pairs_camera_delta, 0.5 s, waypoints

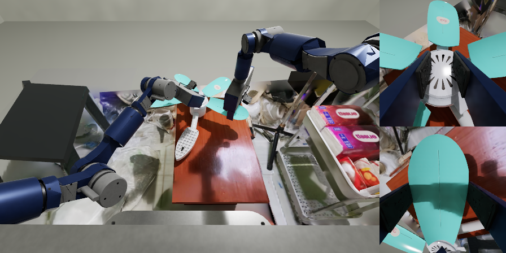R 181 -68 743, 9 50 86, -48 78 -41, 73. L 41 -133 797, 54 -4 84, 73 52 -44, 28. Base. Camera 640, 1 -63 -77

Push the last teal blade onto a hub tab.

R: position x=-1 y=+1 z=+1 rotation rx=+0.1 ry=-0.5 rz=+0.2 grip=-3 | L: position x=-2 y=+5 z=+2 rotation rx=-0.4 ry=-0.1 rz=+1.2 grip=+1 | base forward=+0 left=+0 turn_left=+0.1
